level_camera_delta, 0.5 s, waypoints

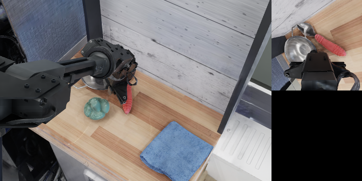R -53 585 434, -17 94 30, 44 34 -83, 6. Camera 614, 0 81 59, 100 0 0

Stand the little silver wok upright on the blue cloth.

R501422480500499499494
